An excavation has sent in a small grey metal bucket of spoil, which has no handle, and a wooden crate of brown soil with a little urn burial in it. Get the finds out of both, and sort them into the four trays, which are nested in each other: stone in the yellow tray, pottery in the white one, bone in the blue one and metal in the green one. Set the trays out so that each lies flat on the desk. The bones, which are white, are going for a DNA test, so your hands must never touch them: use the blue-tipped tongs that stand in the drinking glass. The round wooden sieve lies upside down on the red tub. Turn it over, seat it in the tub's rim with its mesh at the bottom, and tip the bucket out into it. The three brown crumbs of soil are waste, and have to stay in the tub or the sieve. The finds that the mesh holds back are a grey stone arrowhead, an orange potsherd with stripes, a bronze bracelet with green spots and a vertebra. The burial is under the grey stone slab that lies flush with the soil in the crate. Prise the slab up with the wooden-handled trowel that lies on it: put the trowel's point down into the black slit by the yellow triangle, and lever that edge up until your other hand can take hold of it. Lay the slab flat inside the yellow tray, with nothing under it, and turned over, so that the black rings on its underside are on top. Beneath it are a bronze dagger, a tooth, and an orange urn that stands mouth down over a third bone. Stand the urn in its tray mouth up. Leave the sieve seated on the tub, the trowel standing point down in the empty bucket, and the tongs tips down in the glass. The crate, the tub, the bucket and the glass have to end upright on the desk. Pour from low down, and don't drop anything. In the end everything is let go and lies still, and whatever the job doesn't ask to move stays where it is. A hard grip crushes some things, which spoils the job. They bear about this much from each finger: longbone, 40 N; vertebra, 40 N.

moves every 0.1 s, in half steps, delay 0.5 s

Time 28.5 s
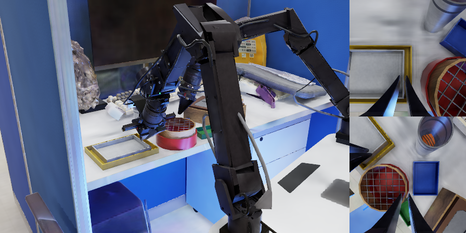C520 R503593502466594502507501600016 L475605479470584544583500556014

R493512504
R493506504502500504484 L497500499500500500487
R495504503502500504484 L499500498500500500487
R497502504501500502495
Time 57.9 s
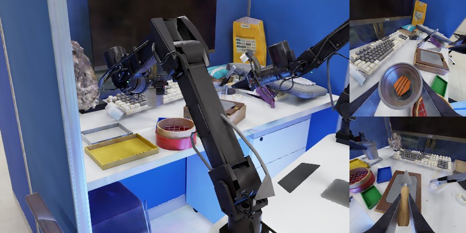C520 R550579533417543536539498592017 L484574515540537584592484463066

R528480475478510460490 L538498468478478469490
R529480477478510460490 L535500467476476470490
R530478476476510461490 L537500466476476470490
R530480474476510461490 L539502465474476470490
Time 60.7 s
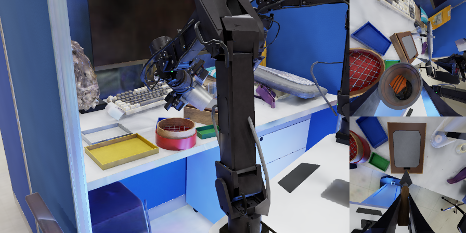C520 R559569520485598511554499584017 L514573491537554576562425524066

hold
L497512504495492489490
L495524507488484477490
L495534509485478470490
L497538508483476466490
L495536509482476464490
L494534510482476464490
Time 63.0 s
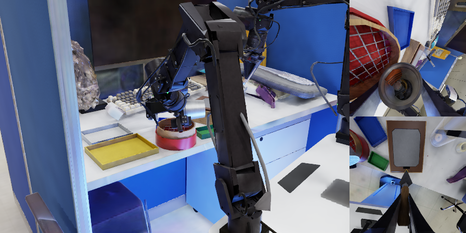C520 R560569520486598511554498584017 L509588496534555577491421560066

R487526511 L505502491494494483490
R487520506 L505502491494494483490
R489516501 L505502488494494483490
R492518502 L505500488494492483490
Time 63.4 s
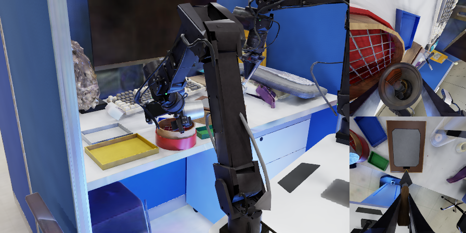C520 R560569521486598511554498584017 L508589496534555576481424563066

R494520501501498506490 L505500488494492483490
R496522500505498511490 L505494491495494485490
R504518494510498520490 L505494491496494484490
R511514490515498526490 L506494490496494482490
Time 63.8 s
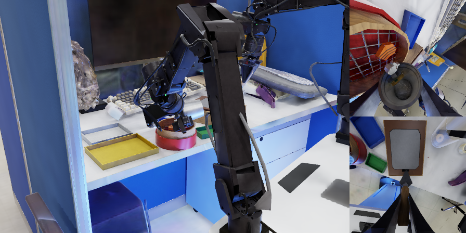C520 R558573523486598510554499584017 L507589495534555576471429564066

R514512488518500527490 L506494490496494482490
R512514488518500527490 L505494491496494484490
R511516490518500527490 L505494491496494484490
R511518490519500529490 L505494491498494483490
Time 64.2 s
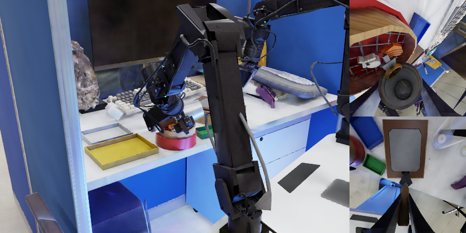C520 R558577523481597512554500584017 L507590494534555576462434565066

R509518491519500529490 L505492493498494483490
R507518492516498528490 L505490493498494483490
R502512495511498517490 L506492495500498487490
R500512496510500515490 L508492494500498487490
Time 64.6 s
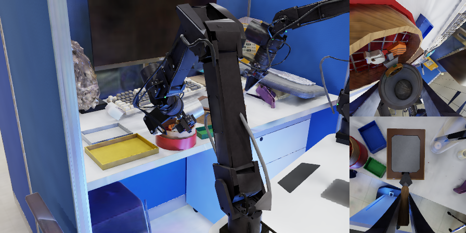C520 R560580521465591523553499585017 L507590493535554576453440564066

R502514495511500517490 L505492493499496485490
R503514496511500517490 L505494493498494483490
R501514497511498517490 L505490493499494480490
R503514496512498519490 L505490493497492477490
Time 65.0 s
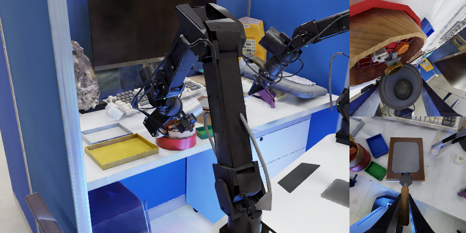C520 R562583520450580533553499584017 L506589492535553577444445562066

R503514496511498517490 L505488491497492477490
R501508497507498510490 L505492493499496485490
R499504498 L506494495500500491490
L507496496
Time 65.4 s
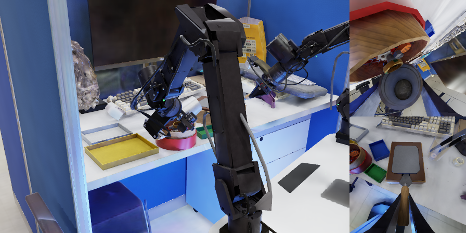C520 R563585519442572538554499584017 L506589492536550579437451560066

L509496496
L509498496
L509498496
L507498496
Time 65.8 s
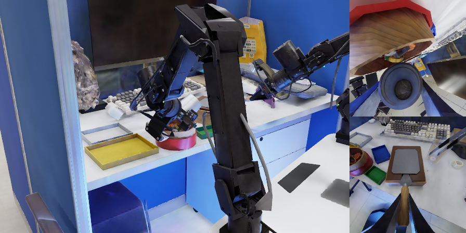C520 R563587519436564541554499584017 L506588491537548580430458557066

L504498498
hold
hold
hold
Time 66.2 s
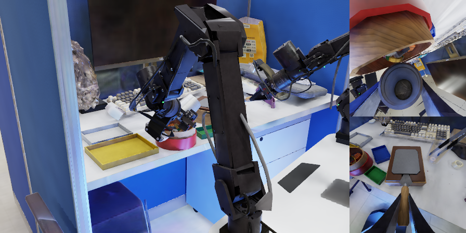C520 R563587519435564542553499585017 L506588491537547580429459557066

hold
hold
hold
L500474500506500504490
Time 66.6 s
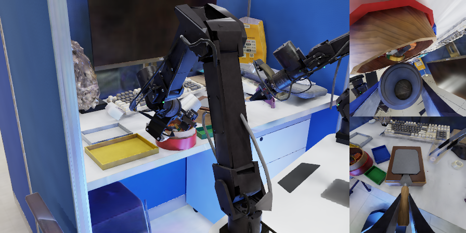C520 R563587519435564542553499585017 L506587491538547580429459557066

L500450500514500506490
L497426508523502515490
L495418513529502522490
L491434522526506530490
L486450529525508537490
L485474532522510540490
L484490535519508542490
L483498538518508545490
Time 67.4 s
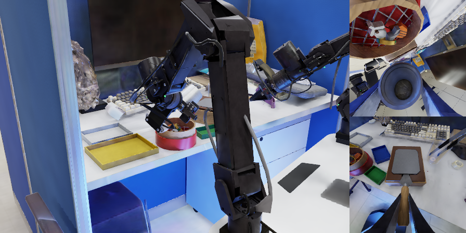C520 R563587519435564542553499585017 L507578491536541584432451554066

L479498539518508545490
L479498539518510545490
L479498539518510545490
L481498538518510545490
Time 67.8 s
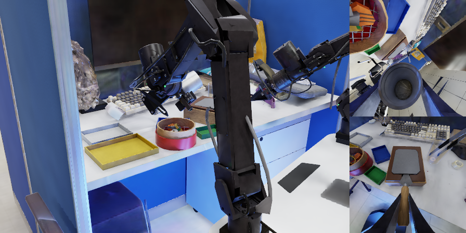C520 R563587519435564542553499585017 L506569496535535587447431550066

L482500536518508545490
L483502538516508546490
L481500538518508545490
L479502539518508545490
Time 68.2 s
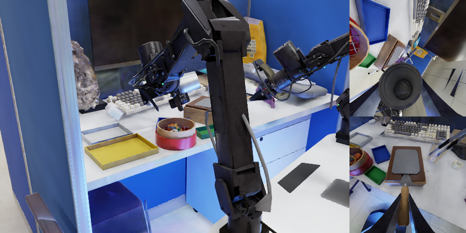C520 R563587519435564542553499585017 L504568502534535587470416545066

L479504539516510546490
L479502539517510547490
L481502538516510546490
L483508538516508546490
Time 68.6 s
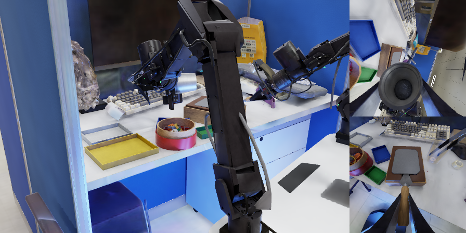C520 R563587519435564542553499585017 L502568508533534588496407537066

L483510538516508546490
L481508538516510546490
L479506539516510546490
L479510539516510546490
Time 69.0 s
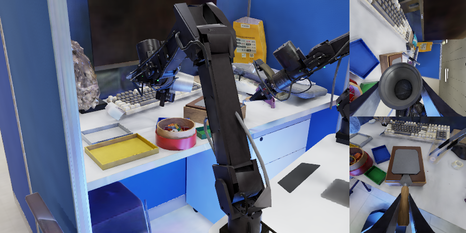C520 R563587519435564542553499585017 L500568515532533589523406527066

L481514538515510544490
L481514538515508544490
L481512538516508546490
L481514538514510547490
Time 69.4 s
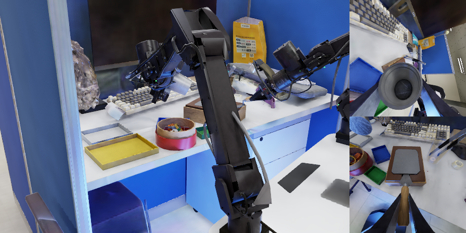C520 R563587519435564542553499585017 L499570521531533589548414515066

L481516538514510547490
L481518538513510545490
L481518538513508545490
L481518538514508547490
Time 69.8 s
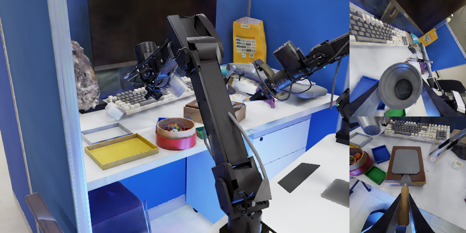C520 R563587519435564542553499585017 L497572528531532589569427502066

L481518538514510547490
L481518538514510547490
L481520538513510545490
L481526538513510545490
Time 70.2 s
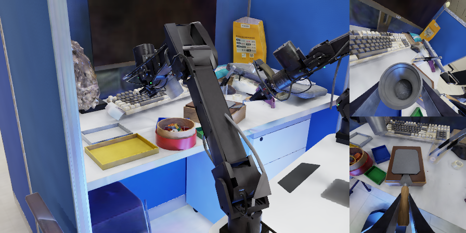C520 R563587519435564542553499585017 L495574534531533589584448490066

L483534538511508546490
L486548529506506535490
L486554521501502524490
L487552515499502516490
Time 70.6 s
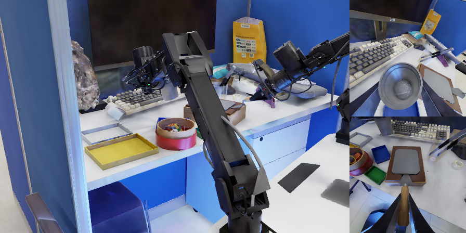C520 R563587519435564542553499585017 L493578541531533589593472478066

L487542513500500513490
L488520508501498511490
L489516505501496506490
L489514505500496504490
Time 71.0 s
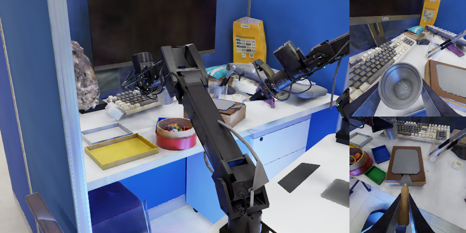C520 R563587519435564542553499585017 L492585547531535589595494470066

L487518506500496504490
L489520505
L489516505
L489514505500496504490
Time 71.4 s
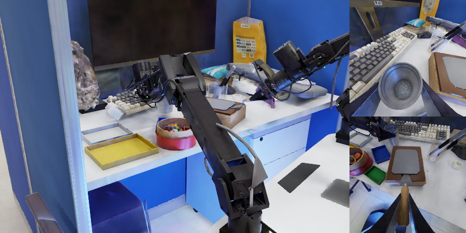C520 R563587519435564542553499585017 L492592548531537587594498467066

L489516505
L488512504
L487504504502494504490
L487504504502494504490
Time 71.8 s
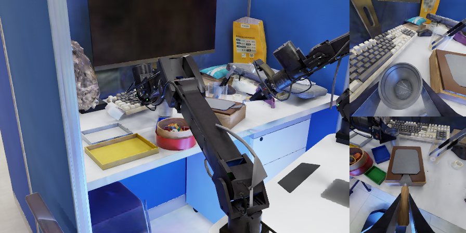C520 R563587519435564542553499585017 L492595548531538587594497467066

L488504504502494504490
L488504504500496504490
L488502504
L490504503
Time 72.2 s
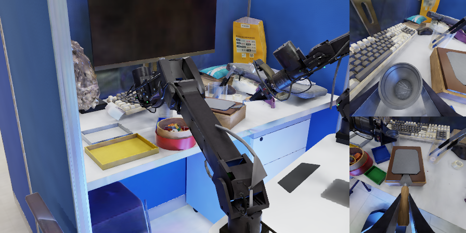C520 R563587519435564542553499585017 L492597548532539587594497467066

L492504502
L496502500
L496502500
hold
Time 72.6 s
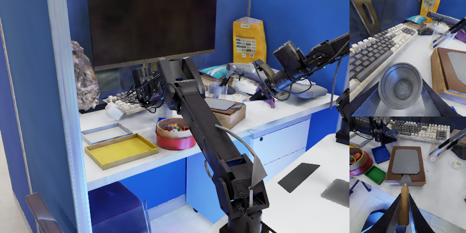C520 R563587519435564542553499585017 L491597548531539587595498467066

hold
hold
hold
hold
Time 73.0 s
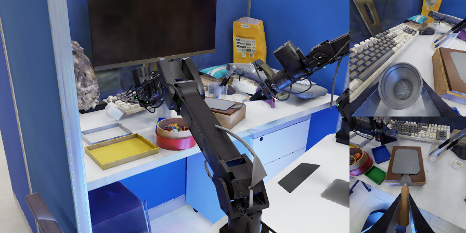C520 R563587519435564542553499585017 L490598549530539587595499468066

L502502499499500498523
L502502499500500500523
L502502499500500500519
hold
hold
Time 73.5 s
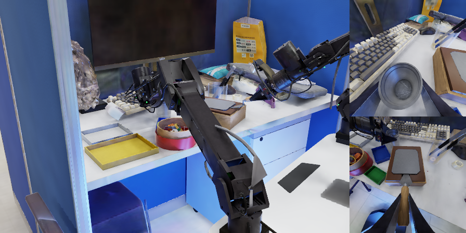C520 R563587519435564542553499585017 L490598549529539587595499469066

hold
hold
R498488501501500502490 L498476492
R498478501502500504490 L494454483
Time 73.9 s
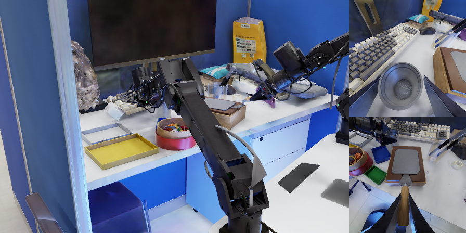C520 R563587519435564542553499585017 L490598549529539587595499469087

R496470502503502505490 L497426481508500503500
R494464505505502506490 L504414485515502508500
R491462509506504508490 L506430490515504508500
R487454513507504510490 L526452485520508517500
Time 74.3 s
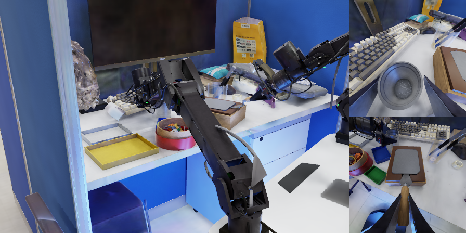C520 R563587519435564542553499585017 L490598548529540587595499469087

R486448516506504508490 L546470475523514524500
R484444517506504508490 L557472472529516531483
R484448517504504509490 L557470472531516531483
R485452519504504507490 L553468472534516532474
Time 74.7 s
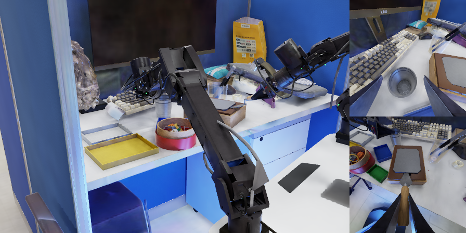C520 R564585518436565540552499586017 L490587545528536589595503469087

R485452519505504506490 L551470472534516532482
R487462515506504508490 L553472472534516532473
R491474513506504508490 L556472470532518533481
R493478512506504508490 L556474470532518533490
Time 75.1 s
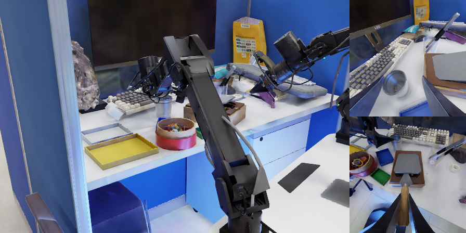C520 R563580518435565540552499586017 L497583540529529591591520464076

R493478512506504508490 L554474469531516531500
R493478512506504508490 L554476469531516531500
R493478512506504508490 L556476468531516531500
R493480512505504506490 L556476468532516533500
